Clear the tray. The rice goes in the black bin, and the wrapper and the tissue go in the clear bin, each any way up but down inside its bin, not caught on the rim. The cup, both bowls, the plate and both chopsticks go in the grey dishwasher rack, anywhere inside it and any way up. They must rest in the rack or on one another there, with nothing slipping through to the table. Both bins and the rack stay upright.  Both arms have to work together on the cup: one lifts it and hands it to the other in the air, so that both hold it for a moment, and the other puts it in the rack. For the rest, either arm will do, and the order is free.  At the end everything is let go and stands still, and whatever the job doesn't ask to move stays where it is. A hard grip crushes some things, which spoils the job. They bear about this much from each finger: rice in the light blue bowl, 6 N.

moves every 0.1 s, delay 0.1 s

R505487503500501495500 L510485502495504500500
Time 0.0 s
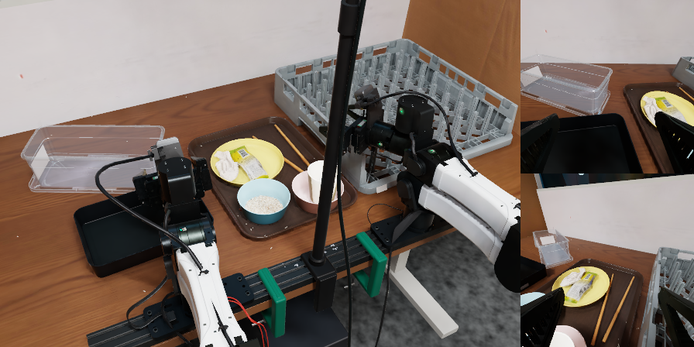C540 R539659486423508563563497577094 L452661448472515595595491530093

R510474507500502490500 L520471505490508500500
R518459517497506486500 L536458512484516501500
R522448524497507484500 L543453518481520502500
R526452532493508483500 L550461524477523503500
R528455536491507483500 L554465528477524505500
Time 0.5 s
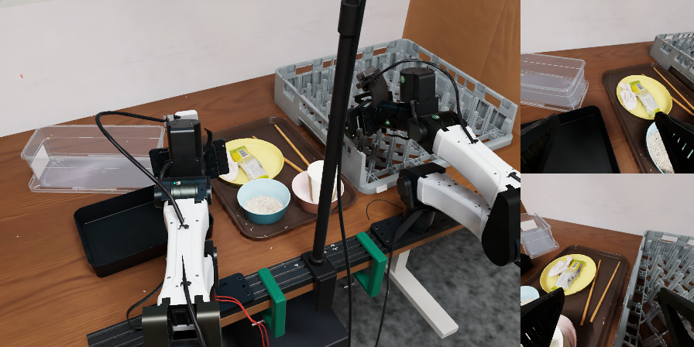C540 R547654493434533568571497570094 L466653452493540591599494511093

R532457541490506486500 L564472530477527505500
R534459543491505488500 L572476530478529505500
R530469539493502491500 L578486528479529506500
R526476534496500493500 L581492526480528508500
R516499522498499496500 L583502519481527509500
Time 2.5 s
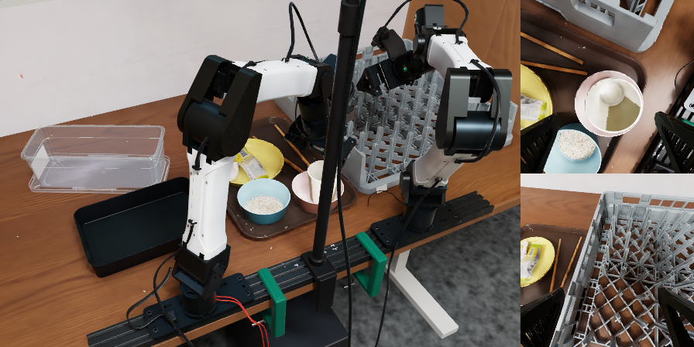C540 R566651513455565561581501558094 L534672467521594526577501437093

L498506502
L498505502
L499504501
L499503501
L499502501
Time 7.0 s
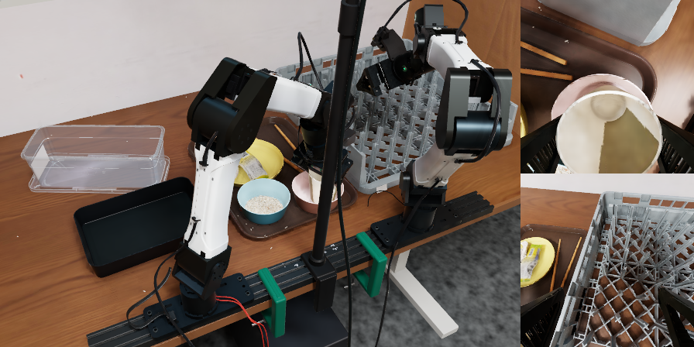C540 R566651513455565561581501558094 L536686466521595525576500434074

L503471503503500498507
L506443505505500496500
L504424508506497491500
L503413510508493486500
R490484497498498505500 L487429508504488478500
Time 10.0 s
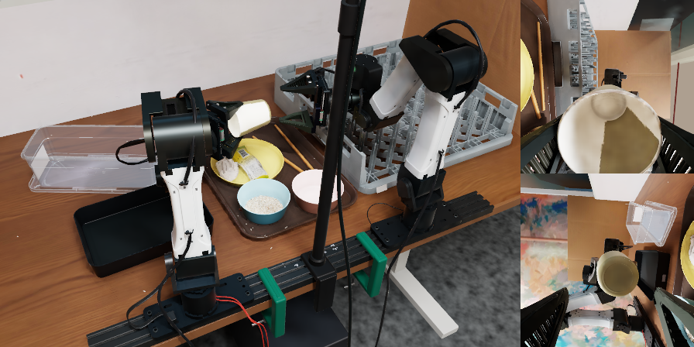C540 R510653490401501488500600505085 L489654482569501572499400503074

R499501504495503499500 L501499495
R499500504497502500500 L501499496
R499500503 L501499496
R499500503 L501499496
R500501503 L501499496
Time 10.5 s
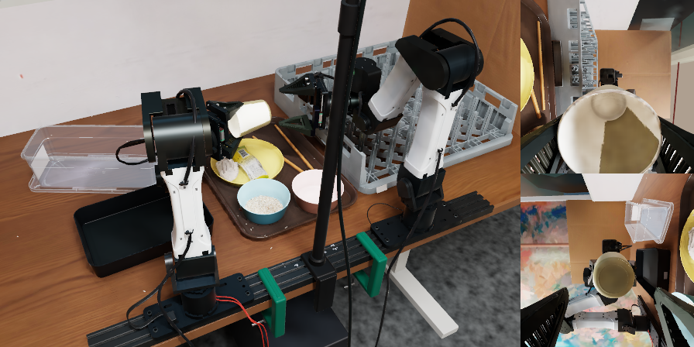C540 R510654490401501488501600499085 L489654482569501572499400503074

R500501503 L501499496
R500501503 L501499496
R500501503 L501499496
R500501503 L501499496
R500501503 L500498497
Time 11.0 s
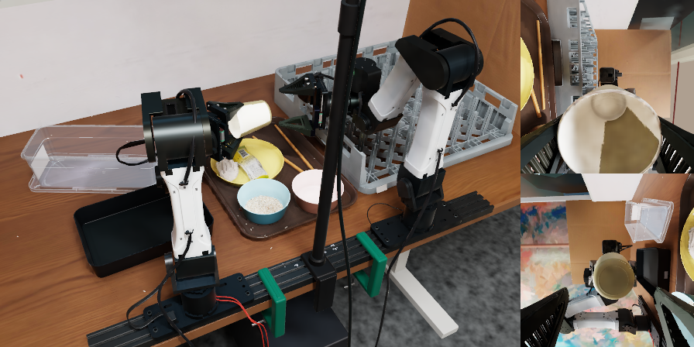C540 R510654490401501489501600498085 L489655481570501572499400502074

R500501503 L500498499
R500500502 L499497499
L499497499
L499497499
L500497499
L500497499
L500497499
L500497499
L500497499
L500497500
L500497500
L500497500
L500497500
R491503496503500500500 L500497500
R482507491505500500500 L500497500
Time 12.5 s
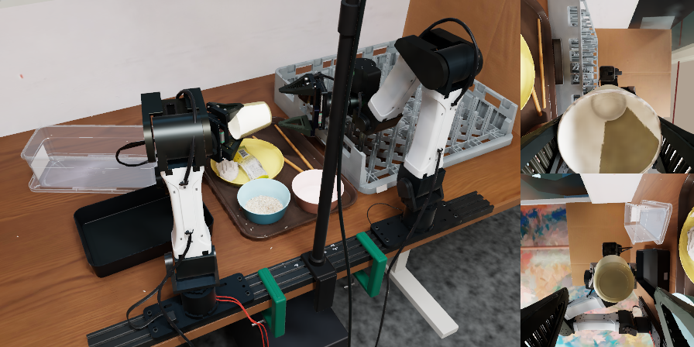C540 R510654491401501490501600498085 L489655481570501571499400503074

R470502491506500501500 L500497500
R464495495505501502500 L500498500
R464491496505502502500
R464488498505503503500
R479497498501504501500
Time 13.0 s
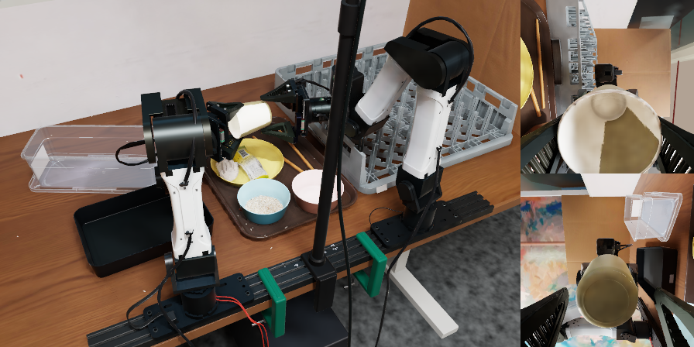C540 R498655485401501487501600500085 L489654481570501571499400502074

R493505498497504500500
R499504501498503500495
R500506499497501499495
R499505498498500499494
R499504498499500499494
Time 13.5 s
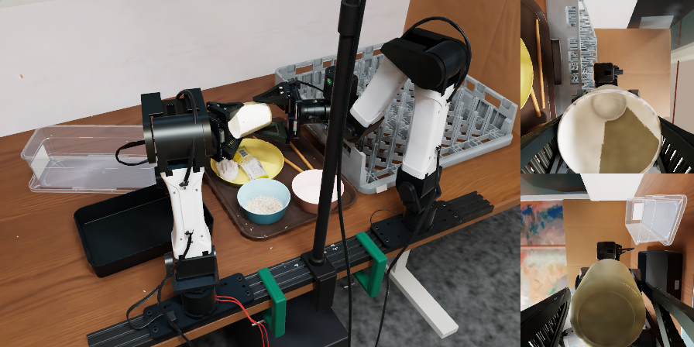C540 R495655485400501490501600499080 L489654481570501571499400502074

R499504497499499499494
R499504497499499499494
R499504497499499499494
R499504497499499499494
R499504497499499499494
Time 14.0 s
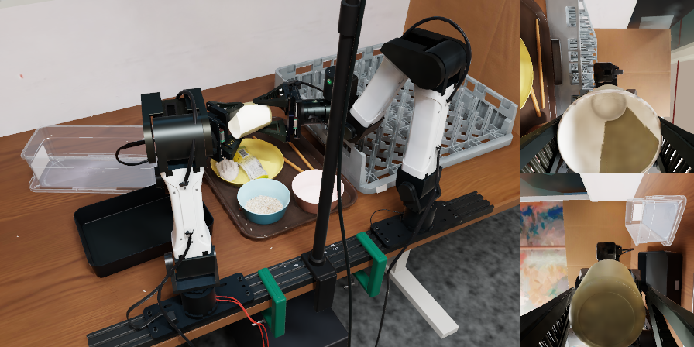C540 R495655485400501491501600499069 L489654481570501571499400502074

R499504497499499499494
R499504497499499499494
R499504497499499499495
R499504497499499499495
R500504497499499499507
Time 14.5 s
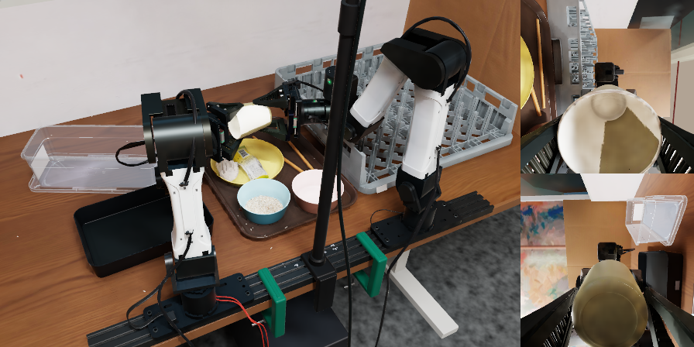C540 R495655485400501491501600500065 L489654481570501571499400502074

R500504497
R500504497
R500504498
R500504497
R500504497
R500504498
R500504498
R500504497
R500504497
R500504498
R500504497
R500504497
R500504498
R500504497
R500504497
R500504497
R500504498
R500504498
R500504498
R500504497
R500504498
R500504498
R500504498
R500504498
R500504498 L500499500500500500521
R500504498 L500499500500500500521
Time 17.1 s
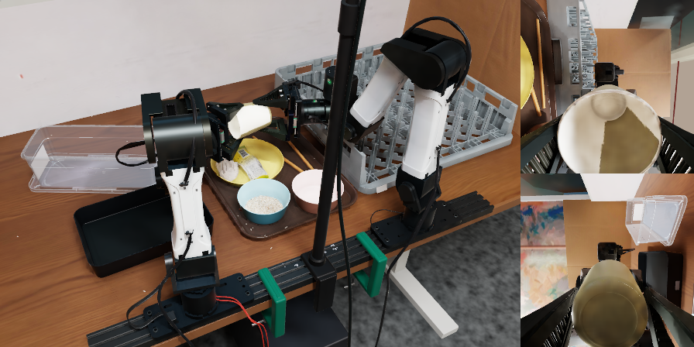C540 R495656485400501491501600499065 L489654481570501571499400502078

R500501498 L500501499500500500511
R500498499 L500502498
R500498499 L500502498
R500498499 L500502498
R515494504 L493498493
R531490508501498501500 L485493487500500501500
R539480514506499499500 L482486491501500505500
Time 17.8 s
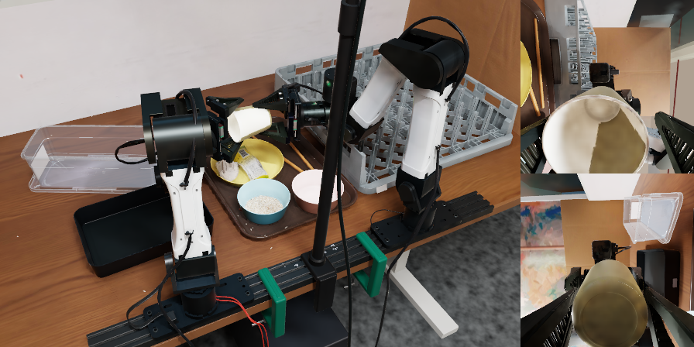C540 R496657484401502490502600498065 L489653480571501571499400502094

R540472521512501497500 L485481498502501509500
R534469515516501496500 L495488503501501513500
R528461511520501498500 L502502503497501514500
R524459516523503497500 L505513501494501515495
R524462522523507495500 L504514502495501517495
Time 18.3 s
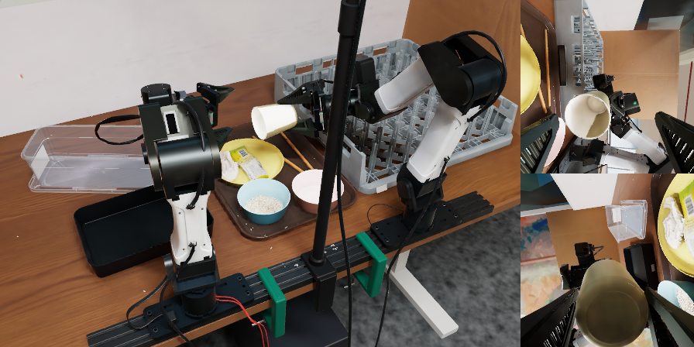C540 R511658488402518493518598488065 L484648481569513571509401509093

R524464522524507494500 L506520504492503518495
R525464521524507492500 L506528506489503519500
R528465522523507489500 L508529507488504523495
R530465524524507486500 L508532508485504525500
R536465526525508480500 L508530509484505528495
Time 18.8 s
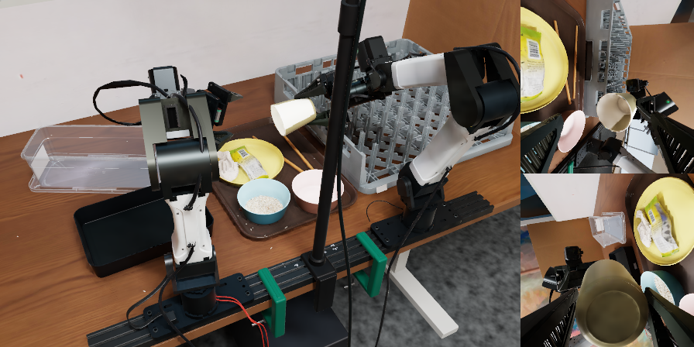C540 R523656491407537499537592487065 L487653482566540563529408527085

R542467527525509475500 L508531510483505530500
R547473531523510469500 L507533511482505531494
R551480534520511465500 L506535510481504531500
R554482534518512462500 L504536510480503531494
R558484533516513460500 L504536508479502531500
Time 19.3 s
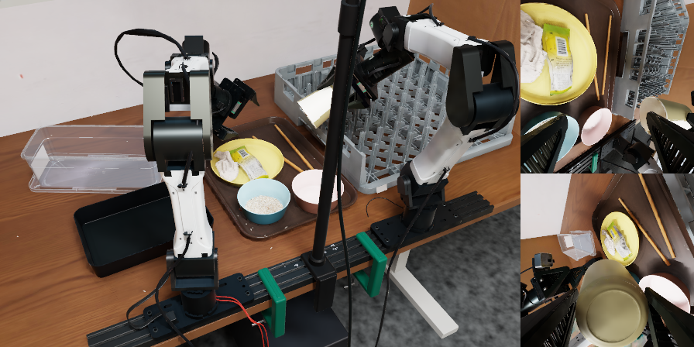C540 R539651495428569511568572487065 L493658486551574545561432542076

R558483530515514460500 L504538508478500530495
R557482528513516460500 L503538508477498530500
R560484528512517460500 L503541508477498530494
R562485528512517460500 L503542508478498530495
R560496526511516463500 L501545507480499528495
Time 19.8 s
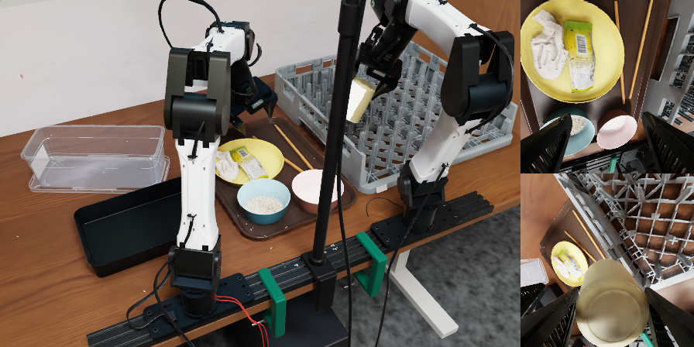C540 R558651501473594522593532480065 L498666491522595520581470551067

R557505523510515466500 L500547505482499526500
R543508517511512476500 L496553499486498519500
R532510509511509484500 L493558493490497513500
R520507506507506490500 L490545488491498506500
R513501505504504494500 L490536483488500502500
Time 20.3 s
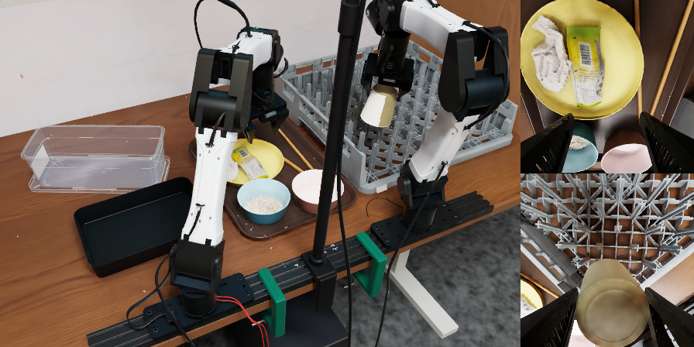C540 R573658506507596528595502470065 L501679495502600508585494552064

R509494507504503497500 L492528484489500501500
R507493507504503498500 L494526485490500501500
R506493507505503498500 L494527485490500502500
R506492506505503498500 L494527485490500502500
R506491506505503498500 L494527485490499502500
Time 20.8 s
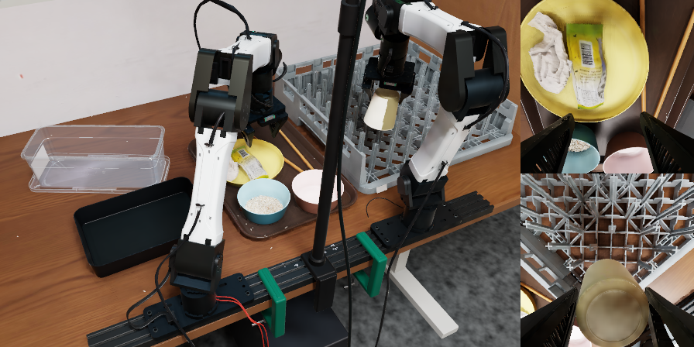C540 R574660506510596527595499469065 L500680495502600507586494551064

R506492506505503499500 L494526485490499502500
R506492506505503499500 L494527485490499502500
R505492506505503499500 L494527485490499503500
R505492506505503499500 L494526485490499503500
R506492506505503499500 L494527485490499503500
R506492506505503499500 L494526485490499503500
R506492506505503499500 L494527485490499503500
R505492506505503499500 L494526485490499503500
R505492506505503499500 L494526485490499503500
R505492504504503499500 L494526485490499503500
R505492504504502499500 L494526485490499503500
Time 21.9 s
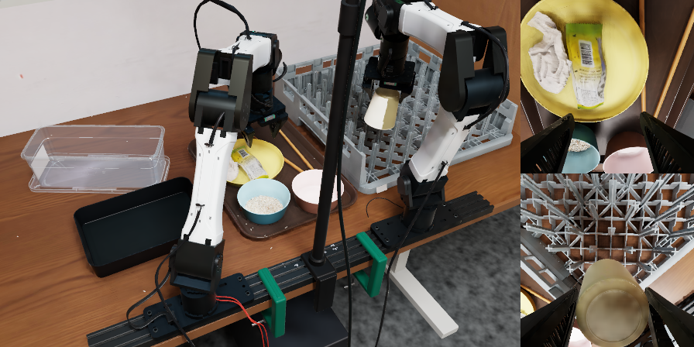C540 R574659507510595528595499469065 L500680495502600507586494551064

R505492504504502499500 L494527485490499503500
R505492504504502499500 L494524487491499502500
R505492504504502499500 L496515491494499501500
R504492504504502499500 L497507494497499501500
R503493504504502499500 L497506494497499501500
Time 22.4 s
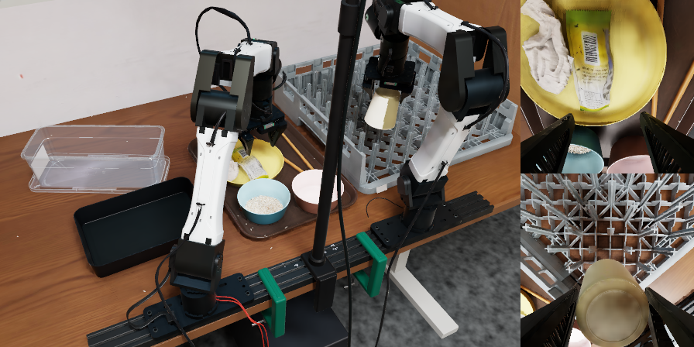C540 R575659507511595528595498469065 L500685493501600502586499552064

R502493503504501500500 L497506494497499501500
R502493503503501500500 L497506494497499501500
R501493502503501500500 L497506494497499501500
R501493502503501500500 L497506494497499501500
R502495501504499503500 L492506495499501500500
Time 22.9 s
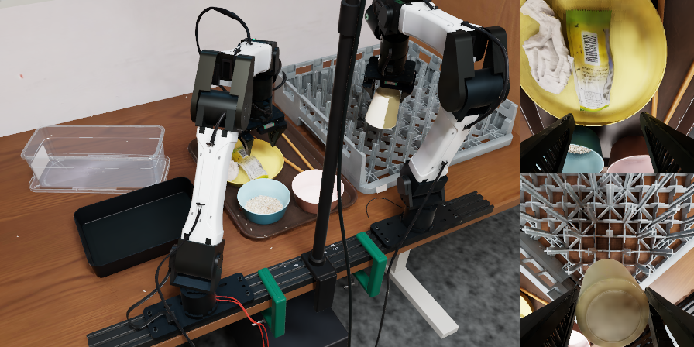C540 R575659507512595529595498468065 L500685492501600501586499552064

R503496499506498505500 L487504498502503500500
R502502498505497505500 L487518499501503500500
R500507497502497504500 L491527499499503500500
R498512498500498503500 L496527498499503500500
R498513499 L499528498
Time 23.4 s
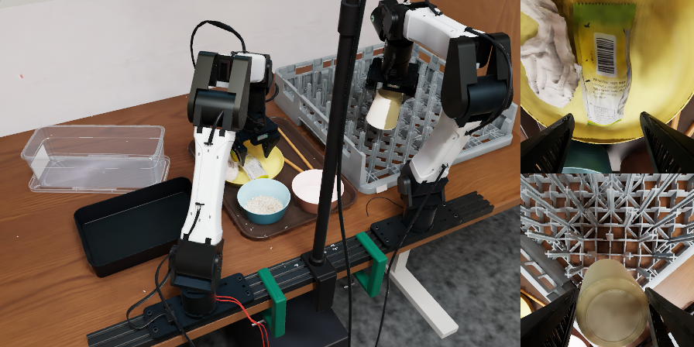C540 R576661507510594534595501469065 L496693491500600500586500551064

R498513499 L499521497
R499513499 L499512497
R499512499499500500500 L500505499
R500511500498502498500 L500503501
R500506501499502498500 L500503501
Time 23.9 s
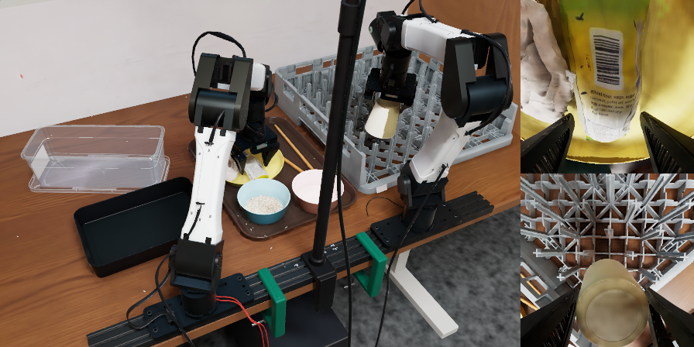C540 R576667507510594533595501469065 L495699491500600498587501550064

R501505501 L500503501
R500502501 L500503501
R500502501 L500503501
L500503500
hold
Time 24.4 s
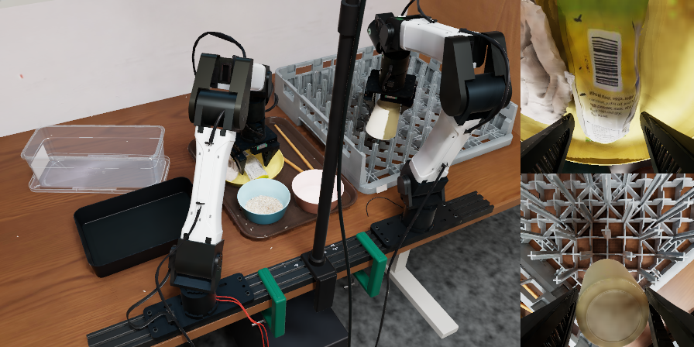C540 R577668507512594532594499467065 L495699491500600499587501549064

hold
hold
hold
hold
hold
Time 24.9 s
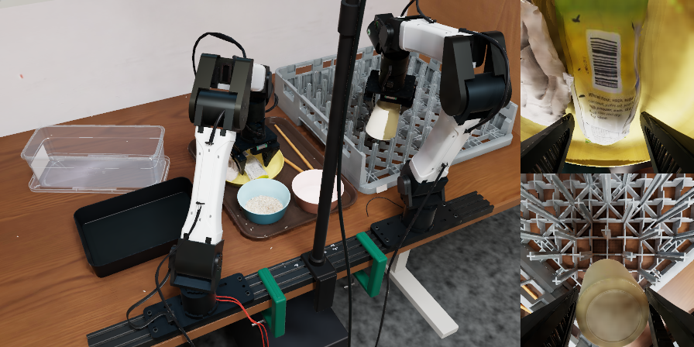C540 R576668508512594532594499467065 L495699491500600499587501549064

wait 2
R500508500 L500500500500500500495
R500515500 L500500500500500500495
R500526498 L500500500500500500495
R500531498 L500500500500500500495
R501534497 L500500500500500500495
R501533497 L500500500500500500495
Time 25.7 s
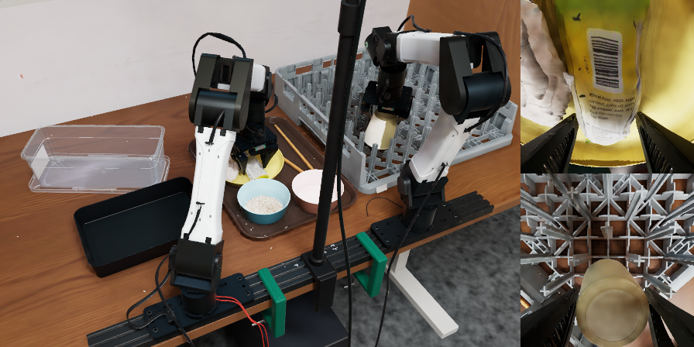C540 R576677508512594533594500467065 L495699491500600498587501549055

R501521497 L500500500500500500495
R501509497 L500500500500500500495
L500500500500500500495
L500500500500500500495
L500500500500500500495
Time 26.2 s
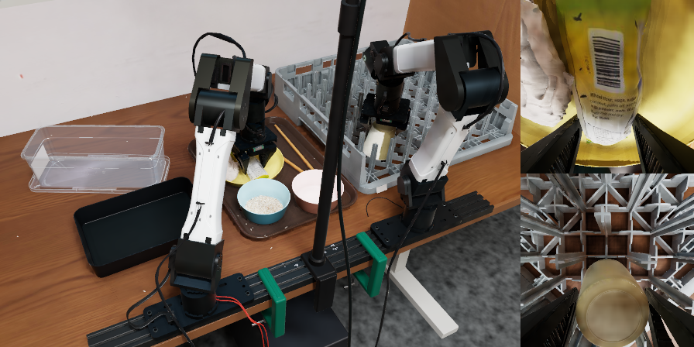C540 R576684508512594532594499467065 L495699491500600498587501549046

L500500500500500500495
L500500500500500500495
L500500500500500500495
R500500499499500500514 L500500500500500500495
R500500499499500500512 L500500500500500500508
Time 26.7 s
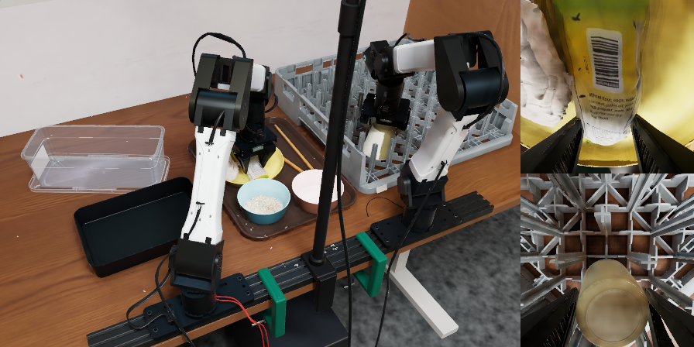C540 R576684508512594532594499467067 L495699491500600498587501549043

R500500500500500500506
hold
hold
hold
R499474503503500501500 L501478505503500499500
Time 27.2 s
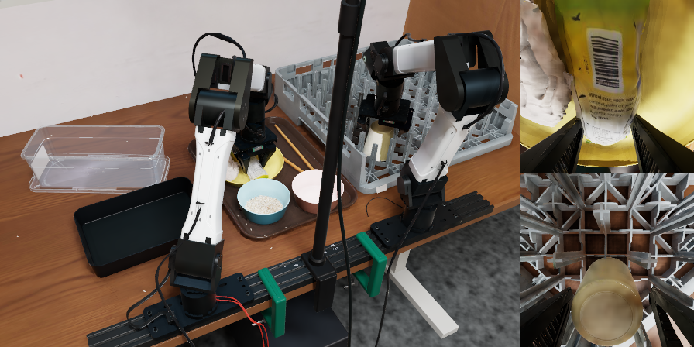C540 R577684507512594531594499467077 L495699491500600498587501549043

R498449506506500502500 L502456510506500499500
R486435505507488504500 L497443511508495498500
R473432504509477507500 L492436514510491498500
R465451493504466507495 L478433510510486498500
R461467488501460506495 L467433510512482498500
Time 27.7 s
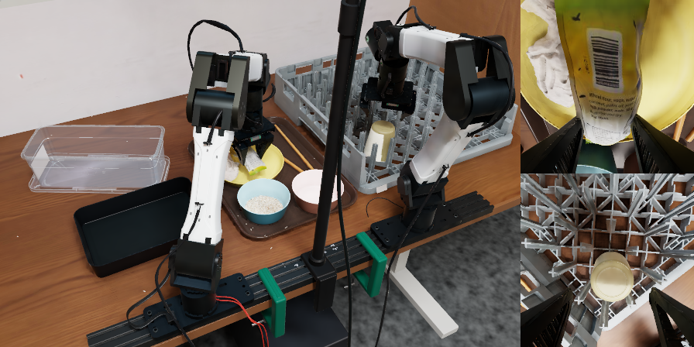C540 R574670505508594532597500477075 L493690491500600497585501552043

R461477486500457505495 L454435508513479501500
R462480485501455505495 L446438507512478504500
R462485486499454505495 L445441505512477505500
R463490487497454504495 L446445504512477504500
R463491487497454505495 L447446502512477503500
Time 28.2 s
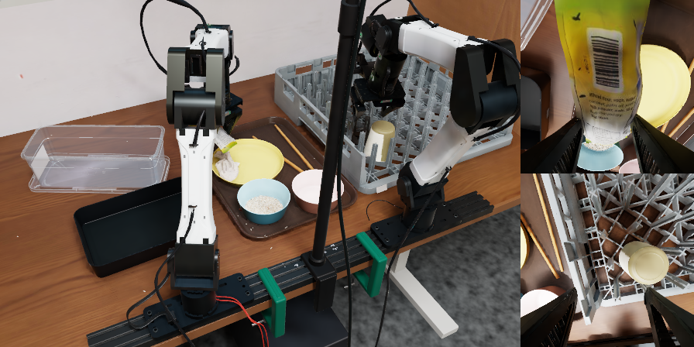C540 R562666498491596526596502527066 L473675492498600503568499573044

R464491487497454505495 L447446502512476503500
R464488486499454506495 L446456502509476503500
R463486486499453507495 L446465502507476502500
R464486485499454508495 L449469503507476500500
R464487486499454508495 L453473504507477497500
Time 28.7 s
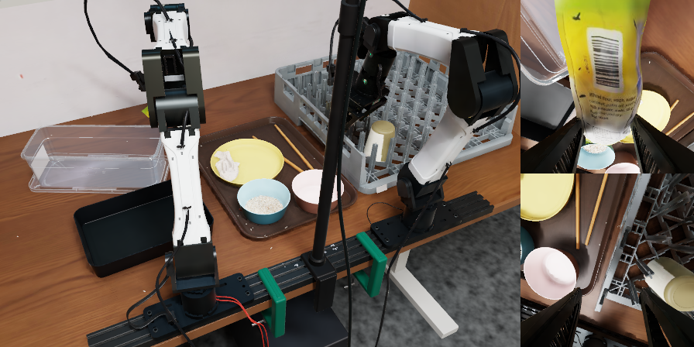C540 R552667491480598509568507573057 L450662492496599510543493590044

R464488485499454509495 L452480504506477497500
R464488484498454509495 L450483503506477498500
R464490483498455509495 L450490502505478499500
R463491483498455509495 L451495502505479499500
R462495482498456509495 L461503502502482499500
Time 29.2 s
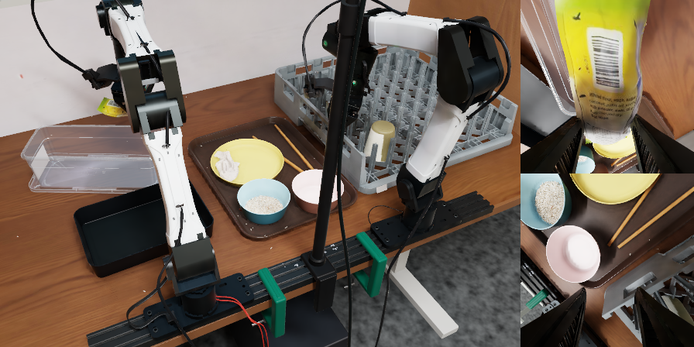C540 R541667485477597490519514597048 L428658493494599514514487598044

R461499482497456509495 L469509501500485498500
R467513481496462509495 L483519501497490497500
R473526481495468508495 L492525501496494497500
R482531486496479507495 L498516501497498498500
R491534487495487504495 L501506500498502499500
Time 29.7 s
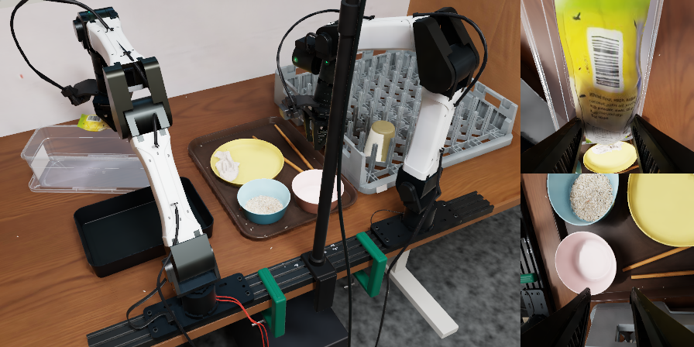C540 R529675479481595477472517594039 L417667493496600509500491600044

R498521493496496501495
R502509497498500498495 L501497501
R500501499499501499495 L500496501
L500496501
R499500498 L501495501
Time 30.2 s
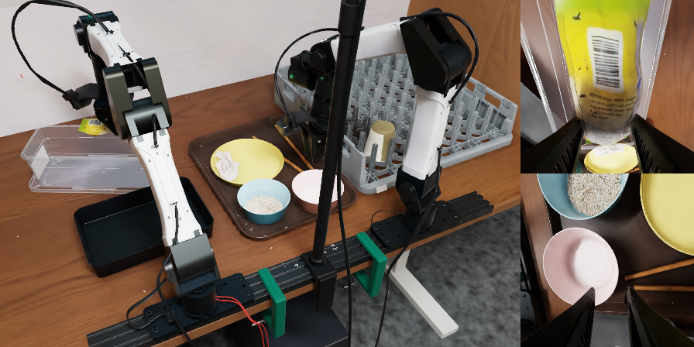C540 R530682478484595475467519593030 L417669493497600507501493600044

R498500498 L501495501
R498500498 L501495501
R498500497 L501495501
R498500497 L501495501
R498500497 L501495501
R498499497 L501495501
R498499497 L501495501
R498499498 L501495501
R498499498 L500495501
R498499498 L500495501
R498499498 L501495501
R498499498 L501495501
R498499498 L501495501
R498499498 L501495501
R498499498 L501495501
R498499498 L500495501
R498499499 L501495501
L501495501
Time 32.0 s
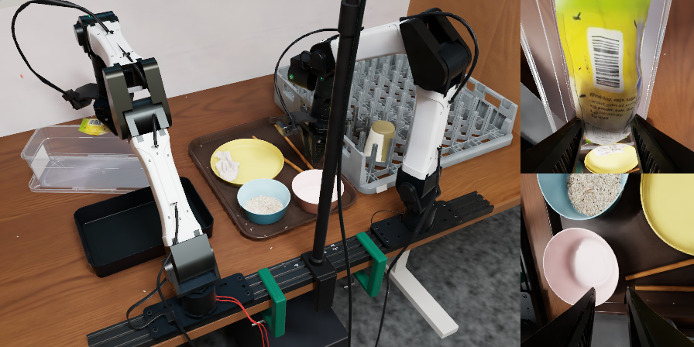C540 R529682478483595475468519593030 L417669493497600507501493600044

L501495501
L501495501
L501495501
L501495501
R495509499 L500500500499496499500
R491519497 L500505498497493498500
R493528495 L500523498495493497500
R499532493498501498500 L500537497493493497500
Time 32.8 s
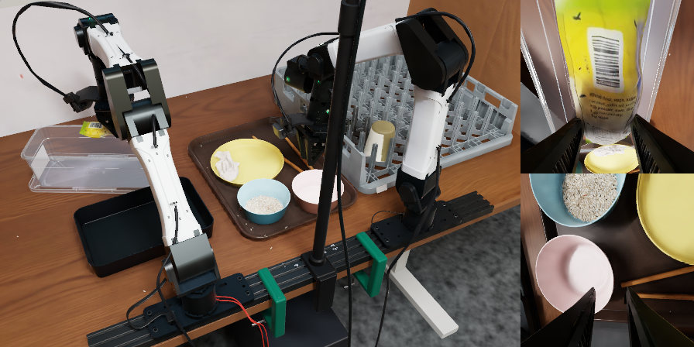C540 R527685478482595475466517592030 L417671492498600504499495600044

R503531495498501498500 L501533497496495498500
R504529496 L500524498500496500500
R504519496 L500518499502497501500
R504510497 L500514499502497502500
R502504498 L501509499501500501500
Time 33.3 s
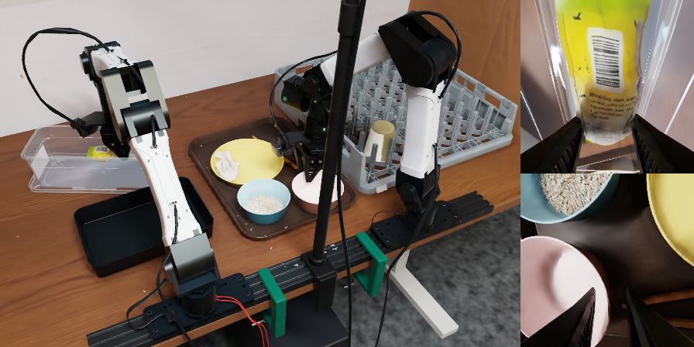C540 R526696477483595474467519592030 L417688492501600499496501600044

R502503499 L501506498499502500500
R502503498
R502503498 L500497500
R502503498 L500497500
R502503498 L500497500
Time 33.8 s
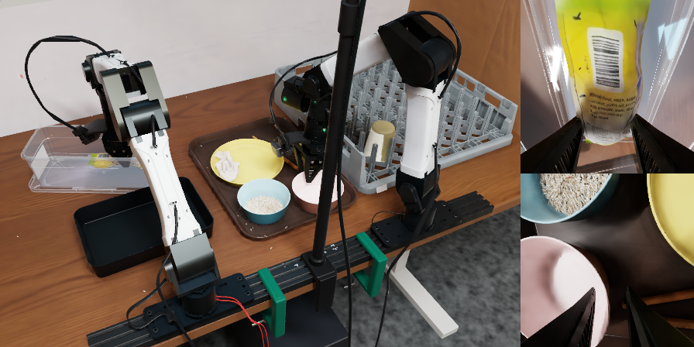C540 R526696477483595474467519592030 L418692491502600498497502600044

R502503498 L500498500
R502502498 L500497500
L500498500
L500497500
L500498500
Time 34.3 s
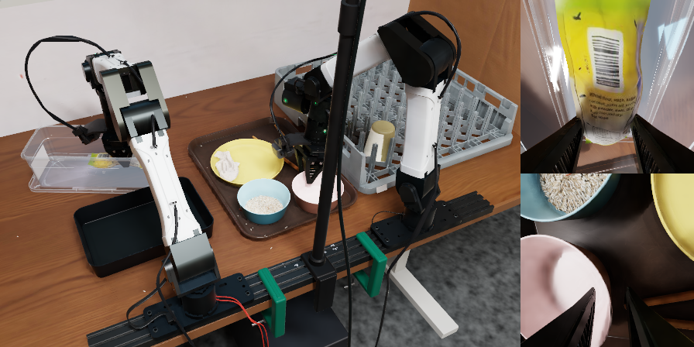C540 R527697476483595474467520592030 L418692491502600498497502600043

L500497500
L500497500
L500497500
L500497500
L500497500
L500498500
L500498501
L500498500
L499498500
L500498501
L500498500
L500498501
L500498500
L500498500
L500498500
L500498500
R500500501500500500495 L500498500500500501514
R500500501500500500495 L500498500500500501512
R500500501500500500492 L500498500500500501506
R500500501500500500492 L500498500
R500500500500500500492 L500498500
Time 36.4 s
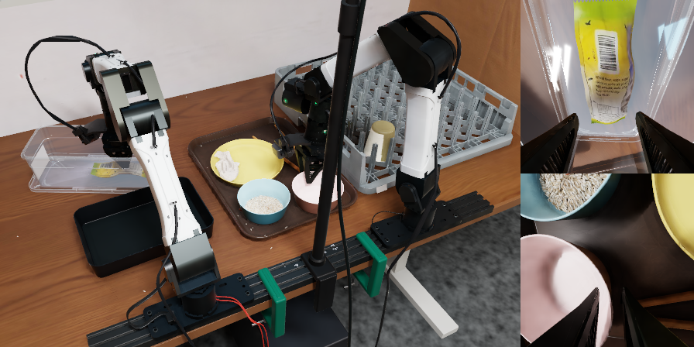C540 R527697476483595474467520592020 L418692491502600498497502600056

R500500500500500500492 L500498500
R500500500500500500493 L500498500
R500500501500500500495 L500498501
R500500501500500500495 L500498501
R500500501500500500495 L500498501
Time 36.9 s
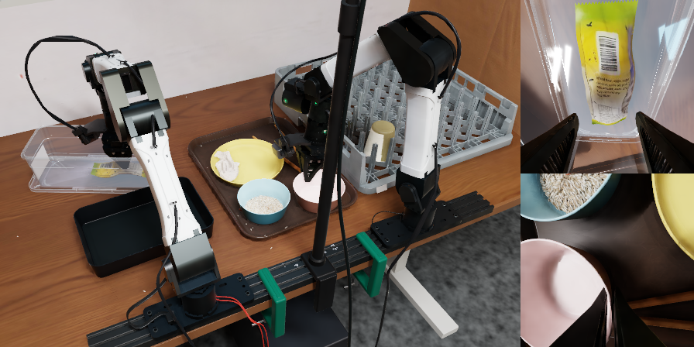C540 R527697476483595474467520592006 L417692491501600498497502600056

L500498501
L500498501
L500498501
R496476504503500502506 L499473503505500502500
R492453508505500505500 L497449506509500504500
R499432518506508506500 L497433507511500505500
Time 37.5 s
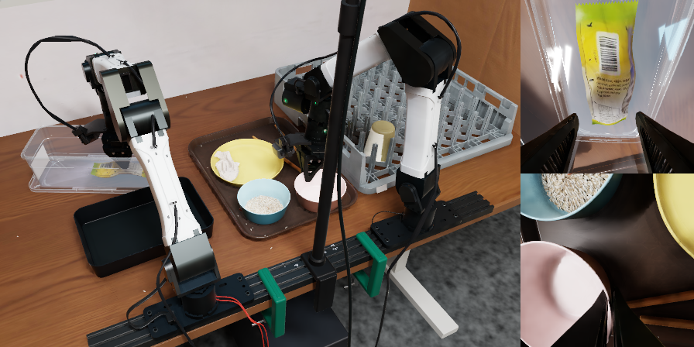C540 R528695475485595472468522592005 L418691490501600498497502600056

R506420528508515508500 L497423509514500507500
R517420532505525508500 L508427510513505506500
R524424533502532509500 L519436510511510505500
R532437539502536508500 L532458506505519503500
R540448544503538506500 L542475503501526501500
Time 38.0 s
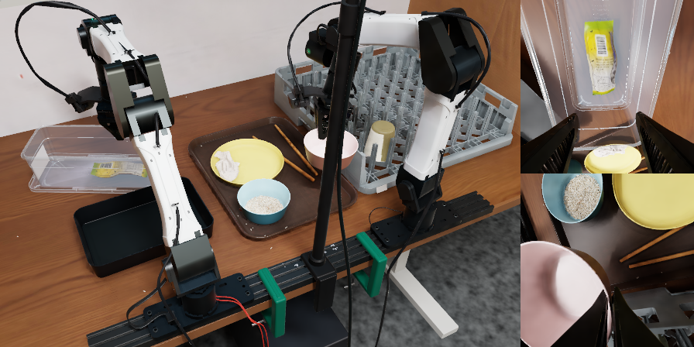C540 R536668484474594480492519598005 L420669492496600507502493600056

R547466551501539503500 L545484503499530501500
R551479554499538501500 L543489502498532501500
R553487559501538501500 L542492502499533501500
R555492562502538502500 L541492502499533501500
R561493559503538499500 L541492502500533501500
